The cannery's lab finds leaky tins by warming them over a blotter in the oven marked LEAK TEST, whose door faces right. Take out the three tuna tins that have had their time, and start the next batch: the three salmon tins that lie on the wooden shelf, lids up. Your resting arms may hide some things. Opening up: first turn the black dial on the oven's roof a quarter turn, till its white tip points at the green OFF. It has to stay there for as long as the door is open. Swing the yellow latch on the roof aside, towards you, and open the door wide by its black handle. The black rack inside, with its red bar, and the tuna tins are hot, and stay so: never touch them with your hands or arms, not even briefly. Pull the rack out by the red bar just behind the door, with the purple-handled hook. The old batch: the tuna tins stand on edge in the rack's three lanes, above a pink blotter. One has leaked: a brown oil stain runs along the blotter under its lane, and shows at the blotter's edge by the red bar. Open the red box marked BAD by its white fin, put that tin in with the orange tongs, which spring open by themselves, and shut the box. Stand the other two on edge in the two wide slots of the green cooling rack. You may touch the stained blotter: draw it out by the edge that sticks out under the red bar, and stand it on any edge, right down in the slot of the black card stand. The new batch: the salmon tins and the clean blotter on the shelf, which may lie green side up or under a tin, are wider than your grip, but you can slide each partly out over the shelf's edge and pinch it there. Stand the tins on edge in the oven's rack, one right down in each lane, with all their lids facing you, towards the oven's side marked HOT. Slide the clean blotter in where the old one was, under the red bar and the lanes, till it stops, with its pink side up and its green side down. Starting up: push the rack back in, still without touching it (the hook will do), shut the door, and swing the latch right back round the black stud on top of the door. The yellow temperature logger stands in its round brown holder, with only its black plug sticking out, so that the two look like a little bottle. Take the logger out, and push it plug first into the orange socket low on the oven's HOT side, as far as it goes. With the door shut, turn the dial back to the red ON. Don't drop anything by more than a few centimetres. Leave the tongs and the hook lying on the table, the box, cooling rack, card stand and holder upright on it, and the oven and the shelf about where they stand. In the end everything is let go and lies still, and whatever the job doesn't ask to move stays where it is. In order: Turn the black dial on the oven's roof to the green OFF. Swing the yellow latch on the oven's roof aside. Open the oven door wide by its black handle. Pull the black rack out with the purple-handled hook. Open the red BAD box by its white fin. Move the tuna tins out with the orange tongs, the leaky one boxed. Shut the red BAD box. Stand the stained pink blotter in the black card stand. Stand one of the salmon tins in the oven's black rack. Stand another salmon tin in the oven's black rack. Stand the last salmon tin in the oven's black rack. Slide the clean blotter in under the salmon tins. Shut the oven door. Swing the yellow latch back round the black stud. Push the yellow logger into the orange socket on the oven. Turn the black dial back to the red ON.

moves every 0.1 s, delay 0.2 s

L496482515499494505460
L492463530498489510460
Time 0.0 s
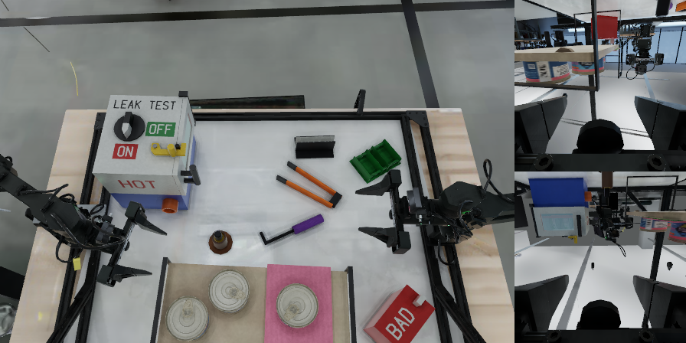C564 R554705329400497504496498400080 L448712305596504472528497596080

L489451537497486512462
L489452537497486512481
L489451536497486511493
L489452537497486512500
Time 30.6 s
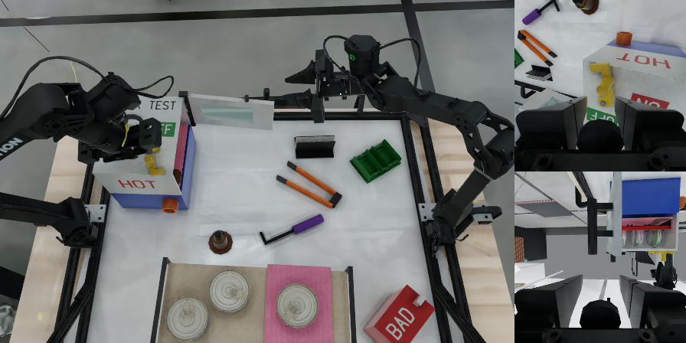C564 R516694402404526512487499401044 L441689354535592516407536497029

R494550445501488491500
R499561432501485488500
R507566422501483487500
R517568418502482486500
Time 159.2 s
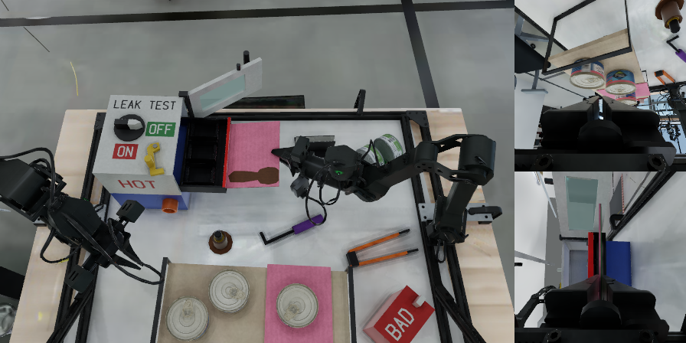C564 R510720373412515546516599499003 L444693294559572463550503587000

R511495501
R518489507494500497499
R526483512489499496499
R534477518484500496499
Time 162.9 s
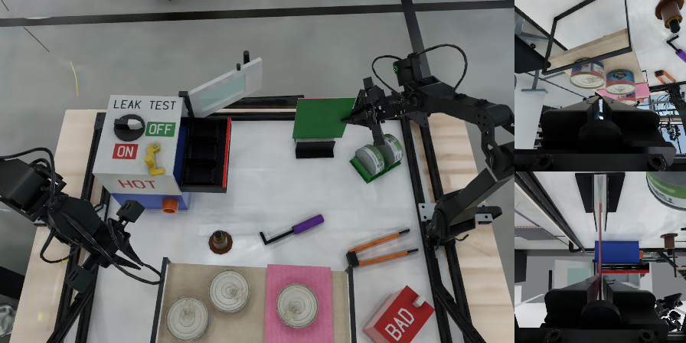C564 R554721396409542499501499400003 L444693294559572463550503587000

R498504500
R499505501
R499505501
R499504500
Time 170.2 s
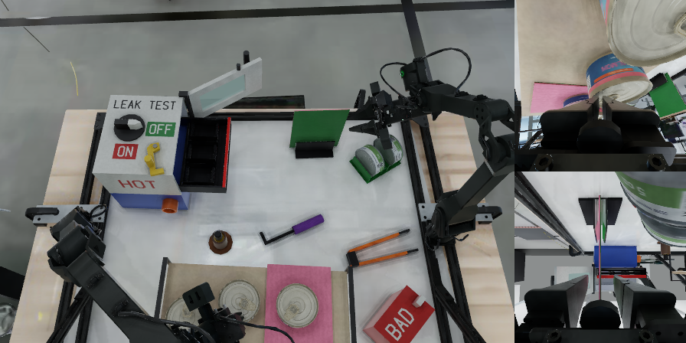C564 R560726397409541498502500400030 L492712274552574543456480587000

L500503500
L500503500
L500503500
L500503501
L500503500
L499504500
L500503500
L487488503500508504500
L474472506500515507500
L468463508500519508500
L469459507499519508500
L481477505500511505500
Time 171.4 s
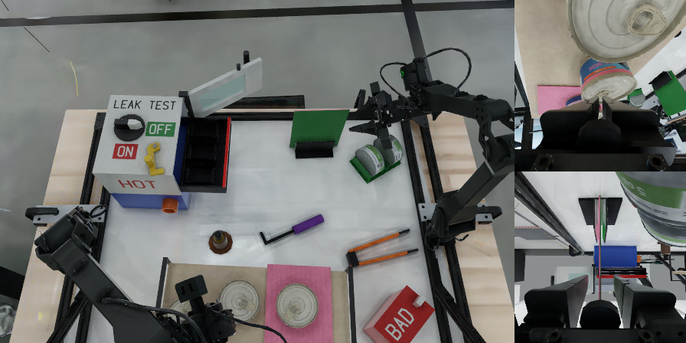C564 R560726397409541498502500400030 L484703275551579534472478593000

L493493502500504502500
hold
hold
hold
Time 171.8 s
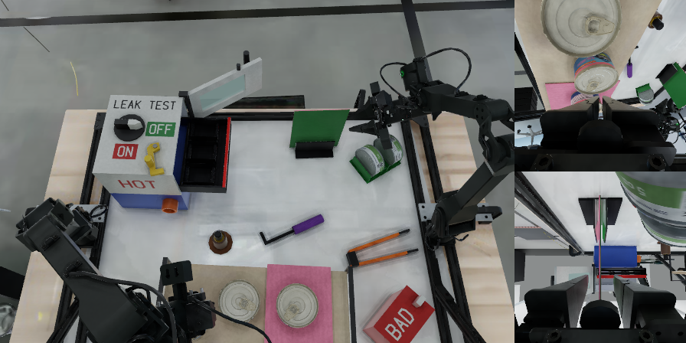C564 R560726397409541498502500400030 L479697276551582528482478596000

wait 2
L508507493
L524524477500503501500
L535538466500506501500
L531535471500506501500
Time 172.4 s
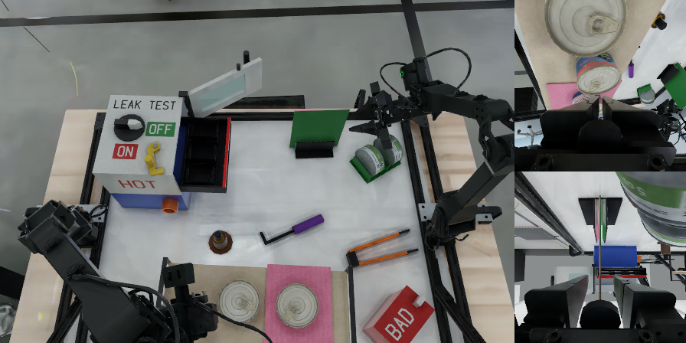C564 R560726397409541498502500400030 L483701273550582528483478596000

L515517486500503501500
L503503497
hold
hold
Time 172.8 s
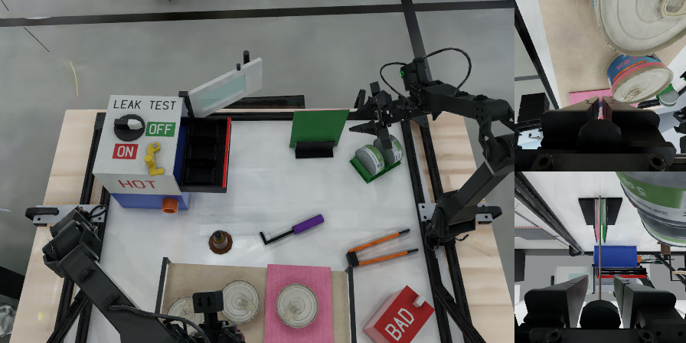C564 R560726397409541498502500400030 L490711266550583525489477597000

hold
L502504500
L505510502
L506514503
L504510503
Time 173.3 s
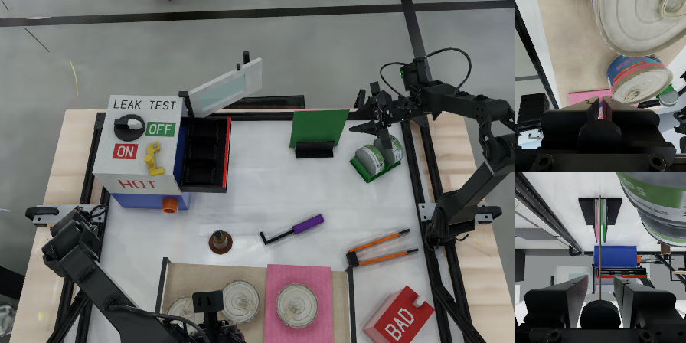C564 R560726397409541498502500400030 L491713266550583525489477597000

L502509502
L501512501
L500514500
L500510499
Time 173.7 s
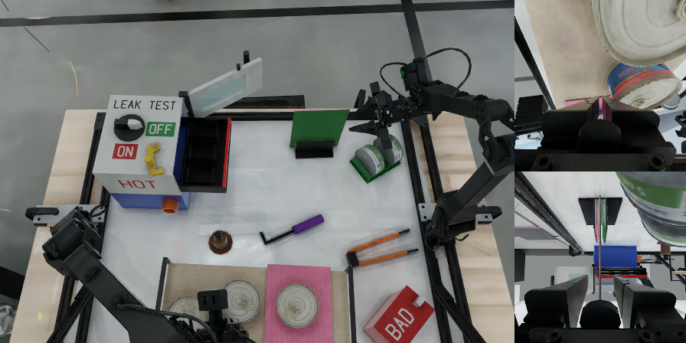C564 R560726397409541498502500400030 L492717267550583525489477597000

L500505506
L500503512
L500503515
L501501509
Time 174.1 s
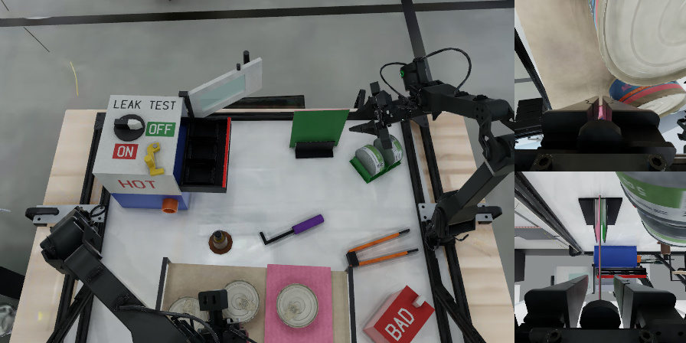C564 R560726397409541498502500400030 L492720269550583525489477597000

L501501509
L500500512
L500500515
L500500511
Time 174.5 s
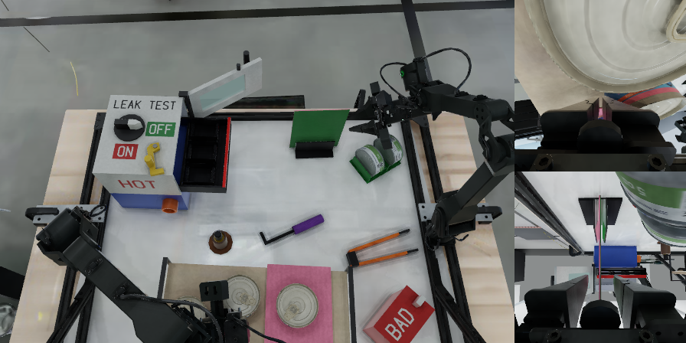C564 R560726397409541498502500400030 L492721273550583525489477597000

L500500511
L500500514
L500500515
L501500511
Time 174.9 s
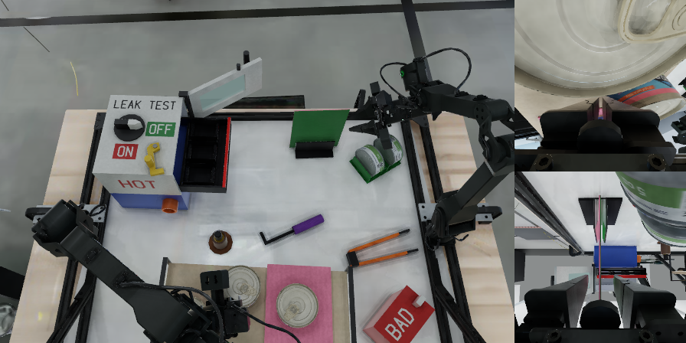C564 R560726397409541498502500400030 L492721278550583525489478597000

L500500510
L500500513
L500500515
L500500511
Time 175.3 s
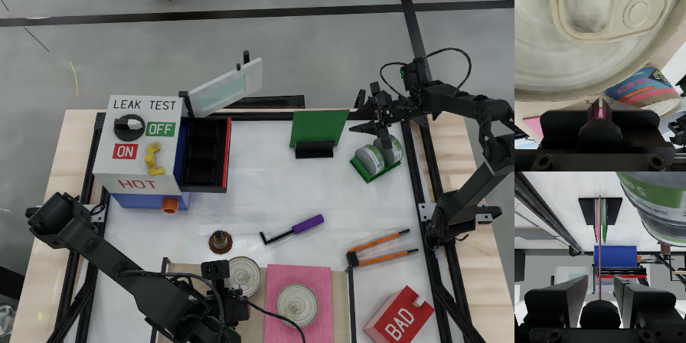C564 R560726397409541498502500400030 L492721283550583525489478597000

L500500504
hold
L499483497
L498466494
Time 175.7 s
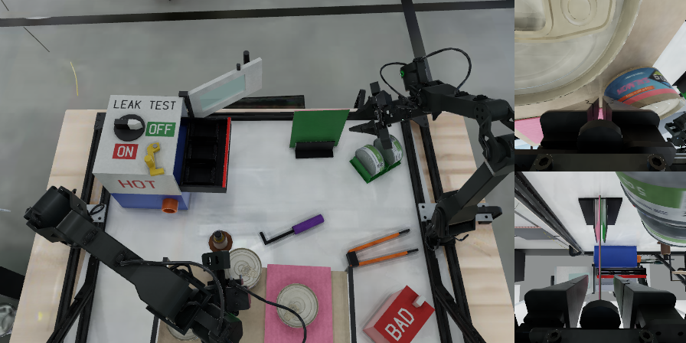C564 R560726397409541498502500400030 L492721286550583525489478597000

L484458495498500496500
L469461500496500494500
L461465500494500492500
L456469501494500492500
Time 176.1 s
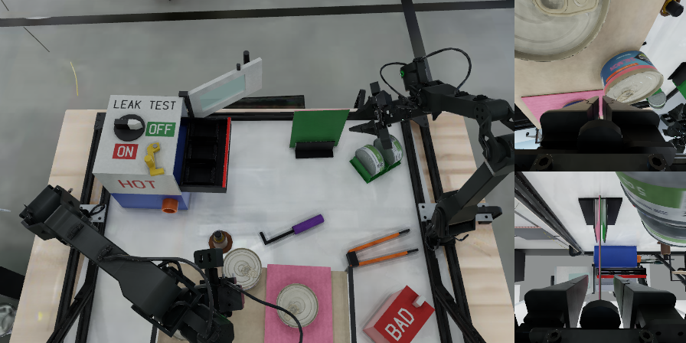C564 R560726397409541498502500400030 L486706284554581522489481597000

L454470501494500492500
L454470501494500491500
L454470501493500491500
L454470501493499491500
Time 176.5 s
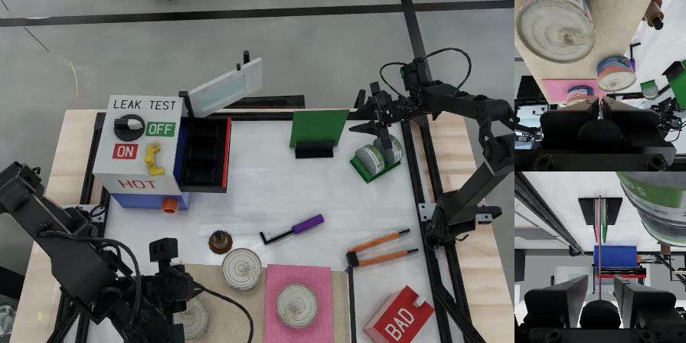C564 R560726397409541498502500400030 L469693284563576515487491599000

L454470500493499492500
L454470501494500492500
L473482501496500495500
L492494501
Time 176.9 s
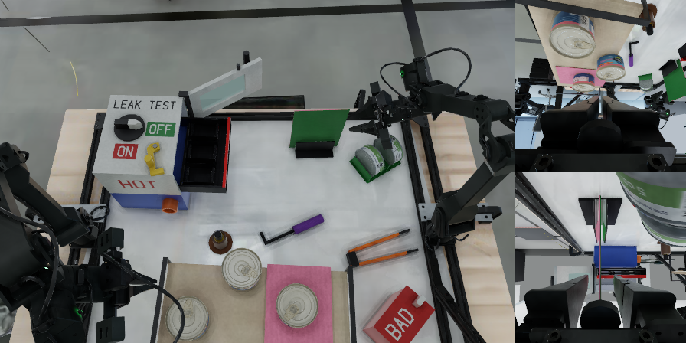C564 R560726397409541498502500400030 L450680284572569509486502599000

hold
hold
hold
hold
